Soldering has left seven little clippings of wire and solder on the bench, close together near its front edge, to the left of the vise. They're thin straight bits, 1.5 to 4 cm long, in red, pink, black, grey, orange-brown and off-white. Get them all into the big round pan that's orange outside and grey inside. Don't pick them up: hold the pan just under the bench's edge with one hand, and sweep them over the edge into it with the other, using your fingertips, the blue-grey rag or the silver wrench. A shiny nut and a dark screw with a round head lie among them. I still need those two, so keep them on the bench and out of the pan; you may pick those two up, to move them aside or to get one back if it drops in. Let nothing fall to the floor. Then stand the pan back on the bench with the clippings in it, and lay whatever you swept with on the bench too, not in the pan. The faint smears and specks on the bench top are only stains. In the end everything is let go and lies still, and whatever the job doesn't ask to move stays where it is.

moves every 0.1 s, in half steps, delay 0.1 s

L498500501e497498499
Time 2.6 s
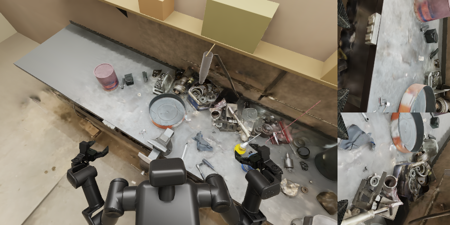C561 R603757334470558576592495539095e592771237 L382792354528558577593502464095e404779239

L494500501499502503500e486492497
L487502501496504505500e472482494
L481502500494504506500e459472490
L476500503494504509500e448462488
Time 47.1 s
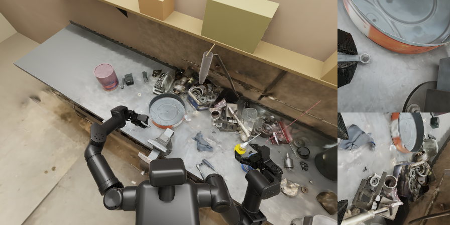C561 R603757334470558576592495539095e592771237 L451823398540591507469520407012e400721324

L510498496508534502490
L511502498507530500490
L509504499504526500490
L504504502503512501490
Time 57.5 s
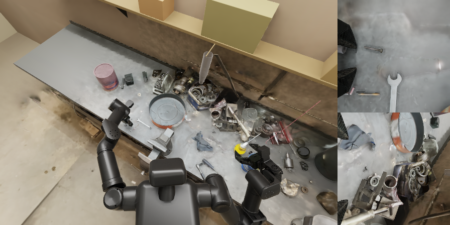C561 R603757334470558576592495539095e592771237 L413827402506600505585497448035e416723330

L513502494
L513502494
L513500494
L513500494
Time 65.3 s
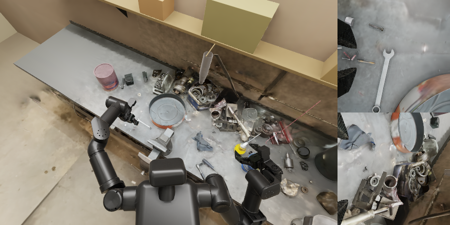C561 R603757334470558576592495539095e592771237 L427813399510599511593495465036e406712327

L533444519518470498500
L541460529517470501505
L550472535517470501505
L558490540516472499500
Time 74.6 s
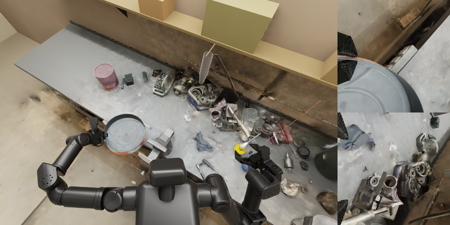C561 R603757334470558576592495539095e592771237 L373808371490591541598501522004e363716271

L478486462
L466488448
L483486473
L484486475
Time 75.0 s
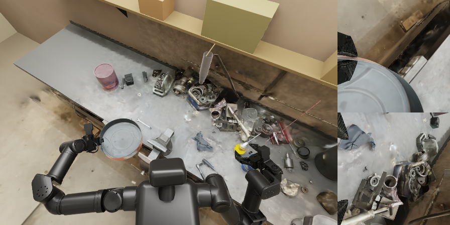C561 R603757334470558576592495539095e592771237 L367808361490591541598501522004e362718261

L477486463
L466490448
L481488474
L482492476
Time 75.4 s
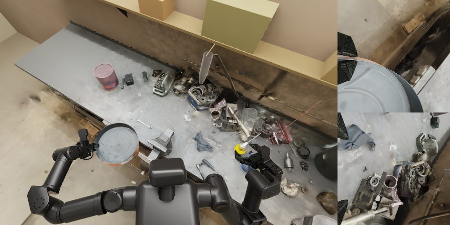C561 R603757334470558576592495539095e592771237 L361808351490591541598501522004e363720250

L477496463
L467502447
L483498473
L492520486
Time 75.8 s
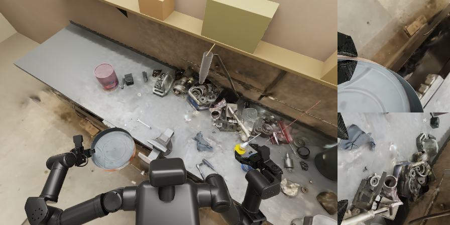C561 R603757334470558576592495539095e592771237 L355809342490590541598501522004e364721242

L494544490
L490562476
L496536486
L502538499
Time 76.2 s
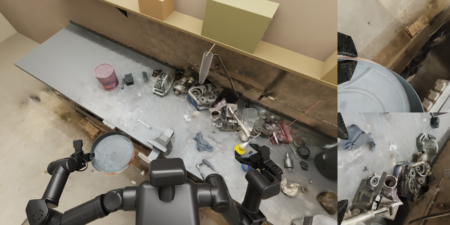C561 R603757334470558576592495539095e592771237 L352819337490590542598501521004e365722239

L505552511
L505568504
L505544504
L506544506
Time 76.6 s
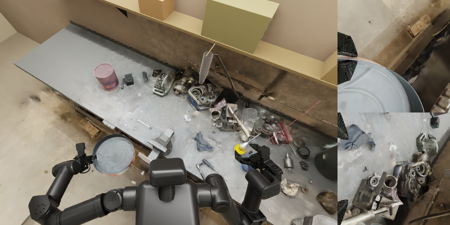C561 R603757334470558576592495539095e592771237 L352830337490590542598501522004e364722243

L506556513
L506568506
L504544502
L516538518
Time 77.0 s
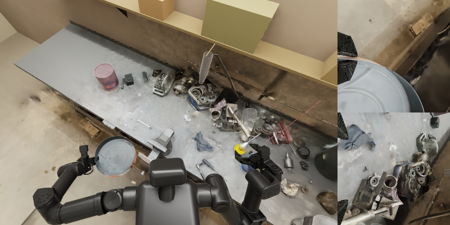C561 R603757334470558576592495539095e592771237 L352841337490590542598500522004e363723250

L528544541
L533544541
L531524539
L533506541
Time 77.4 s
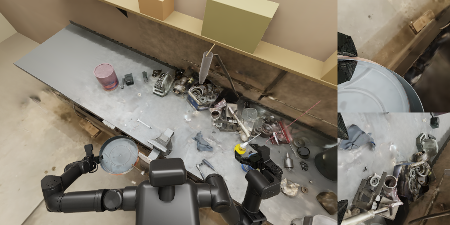C561 R603757334470558576592495539095e592771237 L356850342490590542598500522004e363722262

L535494549
L530494540
L525494536
L518492529
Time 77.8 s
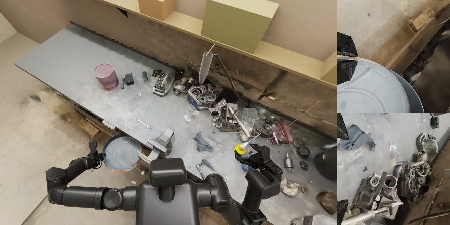C561 R603757334470558576592495539095e592771237 L362851348490590542598501522004e363722270

L514492527
L513492525
L514492527
L513492525
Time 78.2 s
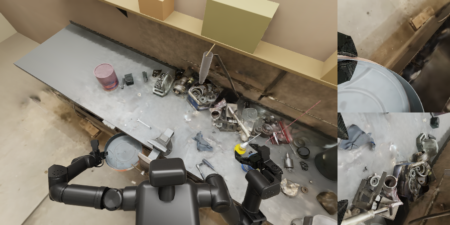C561 R603757334470558576592495539095e592771237 L364851350490590541598501522004e364722273

L512492523
L512492523
L513492525
L510492524
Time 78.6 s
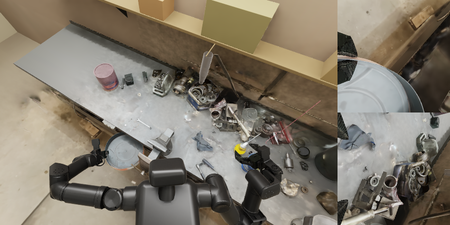C561 R603757334470558576592495539095e592771237 L365851352490590541598501522004e364722275

L507492519
L505492516
L505492516
L505492516
L505492516
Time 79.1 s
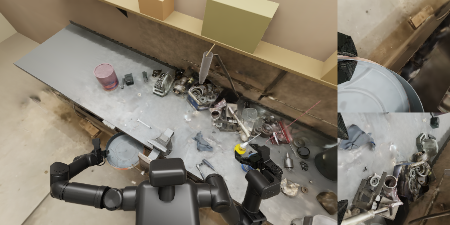C561 R603757334470558576592495539095e592771237 L366851353490590542598500522004e364722276

L503494512
L503496508
L501496506
hold
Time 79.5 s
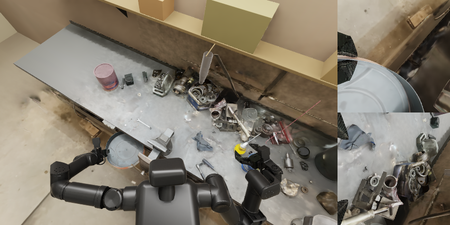C561 R603757334470558576592495539095e592771237 L366850355491590542598500522004e364722276

hold
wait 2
R499502503e499500503
R495504510502498503500e499504506
R488510522503496508500e497508514
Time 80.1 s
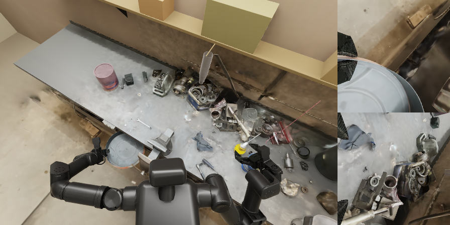C561 R603758334470558576592495540095e592771238 L366850355491590543598500522004e364722276

R478516533502494511500e495512522
R469518545503490512500e493516530
R459520556505488516500e490518537
R450522567507488519500e488520541
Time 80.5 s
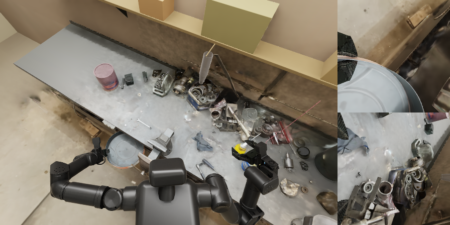C561 R598761342462554575590501544095e591773242 L366850355491590543598500521004e364722276

R435524573507486522500e485522547
R421524582507482522500e484522557
R407520589508480524500e482522563
R392516591506478525500e481520568
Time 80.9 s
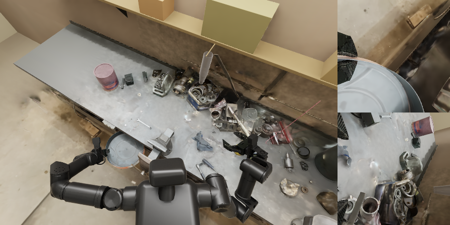C561 R584766358447544573583512554095e588777252 L366850355491590543598500521004e364722276

R377510590506476525500e478516575
R359504592506476525500e476514579
R346500589505474523500e472510581
R330494579504472521500e472504583
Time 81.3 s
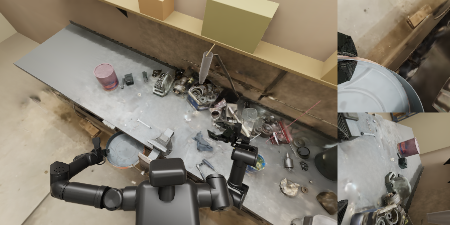C561 R559769376429531564571523567095e583780266 L366850355491590543598500521004e364722276

R318488571500472519500e469500587
R311488559501472516500e468494588
R303484547501472513500e466488585
R301490529496472509500e466482585
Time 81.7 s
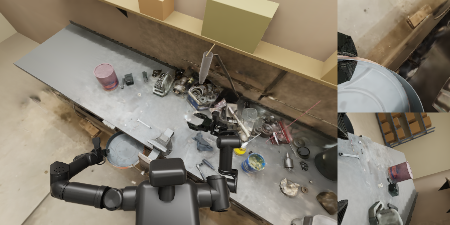C561 R521768390415520549553531579095e577780283 L366850355491590543598500521004e364722276

R302492515495472503500e464476586
R308500502494474499500e465472583
R315510490495476496500e466468578
R329524479494478490500e465464573
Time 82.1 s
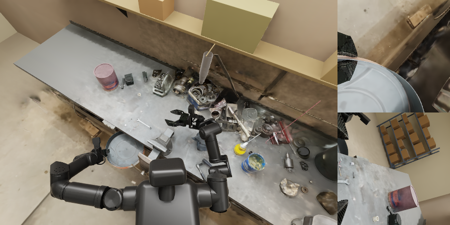C561 R482769393408520533538536585095e570775299 L366850355491590543598500521004e364722276

R347538473492482484500e465460569
R364546471495484480500e467456565
R385560470497488476500e469454559
R409570474499492472500e472454553
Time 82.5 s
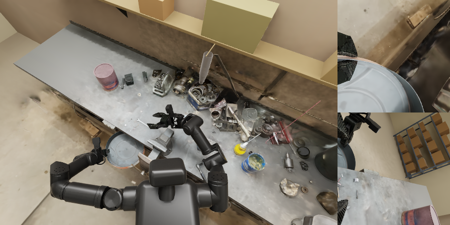C561 R452778387408533521533537587095e563768313 L366850355491590543598500521004e364722276

R433580480500494469500e473454547
R456584490502498468500e475454544
R477584500503500467500e478454540
R496582509506502468500e480454536
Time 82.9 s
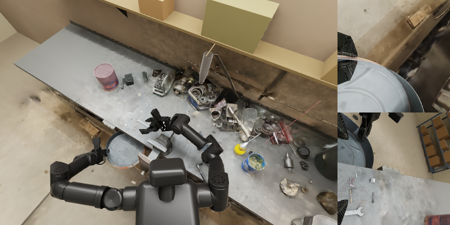C561 R440796384417552518538530587095e558759322 L366850355491590543598500521004e364722276

R513576520507506470500e482456532
R527572528507508470500e484460527
R536562534510508470500e484462524
R539550537509508473500e487466520
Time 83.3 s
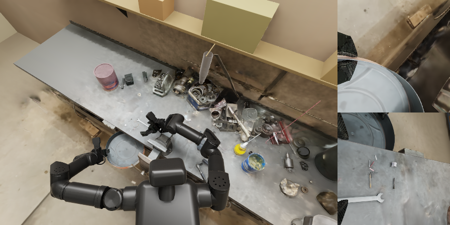C561 R443812388431568525548517586095e555751328 L366850355491590543598500521004e364722276

R540540538509508476500e487470517
R538530538509508480500e490474514
R532520529508506486500e495480510
R525514522505504490500e497486507
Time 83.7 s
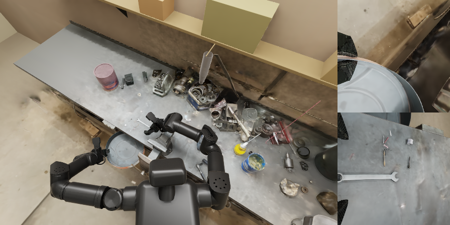C561 R451820395444576533555504584095e552745331 L366850355491590543598500521004e364722276

R516508514503502493500e498492504
R504502507e498496501
hold
hold
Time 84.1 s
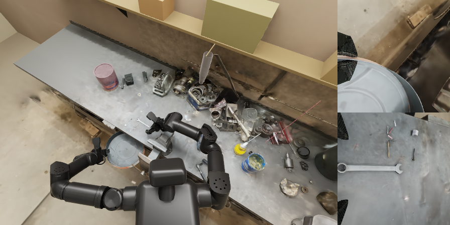C561 R454822397448578535556500583095e552744331 L366850355491590543598500521004e364722276

hold
hold
R500502500500500500460
R498504501500500500460
R498504501500500500460
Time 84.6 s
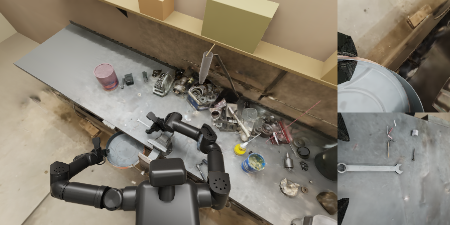C561 R454822397448578535556500583083e552744331 L366850355491590543598500521004e364722276

R496504500500500500460
R497504502500500500469
R496504500501500502479
R497504502501500502490
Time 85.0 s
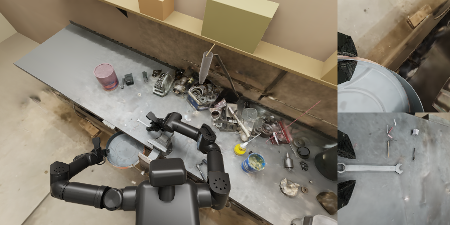C561 R453822398448578535556500583035e551744331 L366850355491590543598500521004e364722276

R499506498
R500504500
R497504499
R496506500
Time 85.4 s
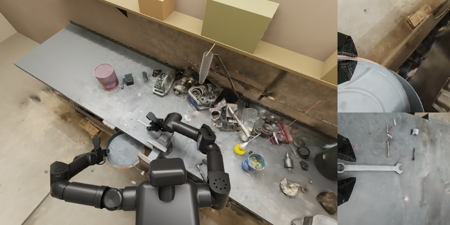C561 R453823398448578535556500583029e551744331 L366850355491590543598500521004e364722276

R496506500
R497506499
R496506500
R496506500e495492503
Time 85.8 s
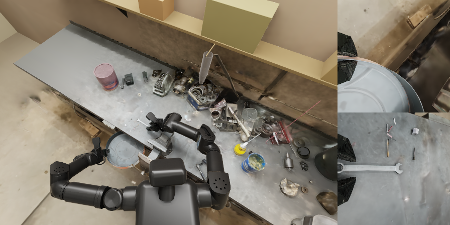C561 R452824398448578535556500583029e550744331 L366850355491590543598500521004e364722276

R497504499e495492503
R500502504
R498502504
R497504502
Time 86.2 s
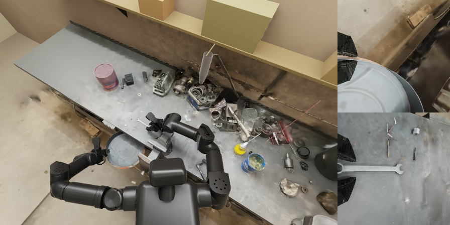C561 R452825398448578535556500583029e549744332 L366850355491590543598500521004e364722276

R498504501
R498506501
R497506499
R497506499
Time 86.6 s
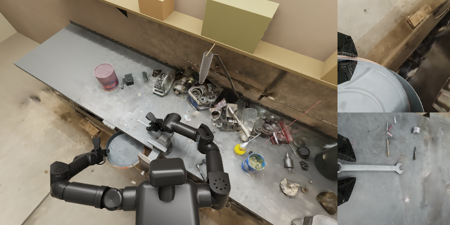C561 R452826399448578535556500583029e548744331 L366850355491590543598500521004e364722276

R497504499
R499504498
R499506498
R499508498
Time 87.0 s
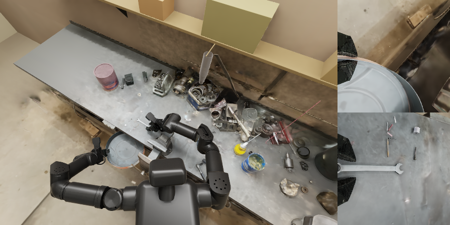C561 R451826399447577535556500583029e548744331 L366850355491590543598500521004e364722276

R500500500
R500500500
hold
hold
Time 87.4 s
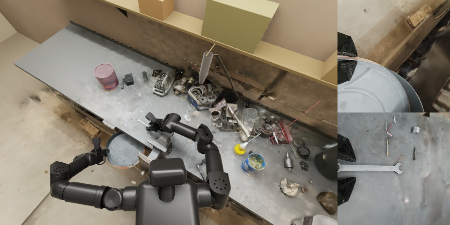C561 R451826399447577535556500583029e548744331 L366850355491590543598500521004e364722276

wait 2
R500498500
R500496500
R500496500501500502471
R500496500501500502471
R501498502500500500480
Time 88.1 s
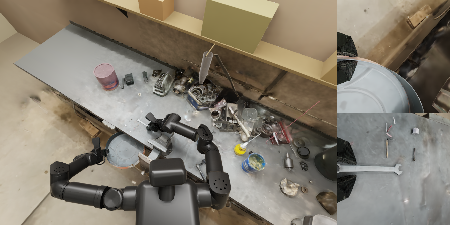C561 R451826399447577535556500583016e548744331 L366850355491590543598500521004e364722276

R501500502500500500489
R501500502500502500489
R500500500500500500489
hold
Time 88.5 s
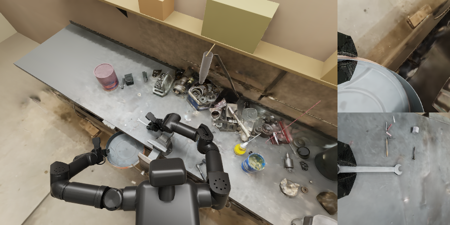C561 R451826399447577535556500583012e548744331 L366850355491590543598500521004e364722276

hold
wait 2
R495502496
R490506487
R484504477500496500490
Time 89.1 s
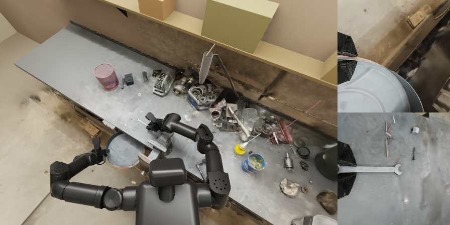C561 R451826399447577536556500583012e548744331 L366850355491590543598500521004e364722276

R478504469498492501490
R485504476500494500490
R486504478499494498490
R482504476499492498490
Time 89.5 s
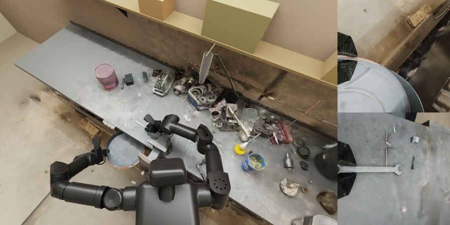C561 R448826395446577534553500585012e547745331 L366850355491590543598500521004e364722276

R486504478499494498490
R485504476498494501490
R483504473498492501490
R486504478499494498490
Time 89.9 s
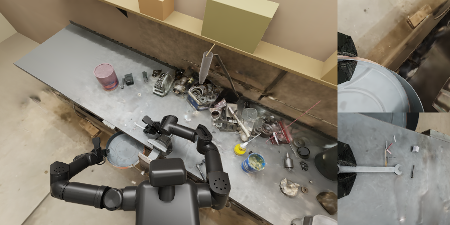C561 R445826391445577531549500587012e546744331 L366850355491590543598500521004e364722276

R486504478499490498490
R483504473499484498490
R489504479500488500490
R489504479500488500490
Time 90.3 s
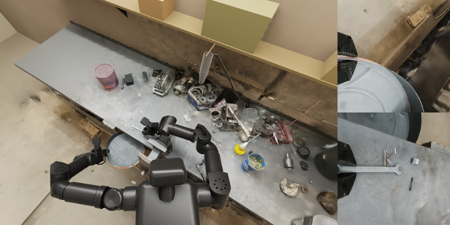C561 R442826387443577527542500591012e545744331 L366850355491590543598500521004e364722276

R488504477499484498490
R492504484499488498490
R492504484500488500490
R494504483500484500490
